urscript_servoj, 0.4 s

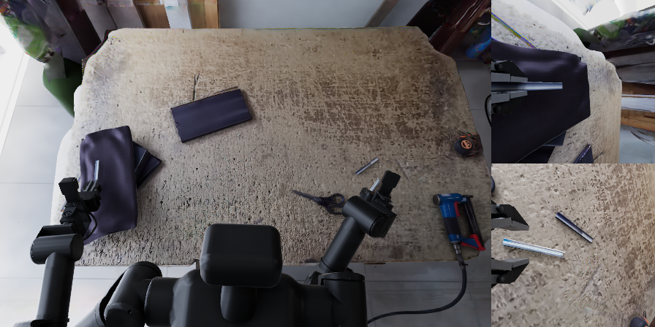R joints -4 0 -25 -120 41 86 42, 396 -468 67, 54 -23 -81, -38 -92 1, 40. L joints 45 43 38 -114 54 31 0, 366 552 113, 81 11 -57, 14 -99 0, 13. Camera 20 -13 1244, 37 2 -93, 5 -100 0
servoj([-0.0770, -0.0035, -0.4398, -2.0954, 0.7099, 1.5002, 0.7254]) # right
rq_move(159) # right
servoj([0.7894, 0.7538, 0.6621, -1.9869, 0.9503, 0.5467, 0.0073]) # left
rq_move(224) # left

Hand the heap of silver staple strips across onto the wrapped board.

servoj([-0.0861, -0.0056, -0.4506, -2.0937, 0.6835, 1.5137, 0.6977]) # right
servoj([0.7433, 0.7321, 0.6060, -1.9366, 0.9051, 0.5253, -0.0096]) # left
rq_move(255) # left
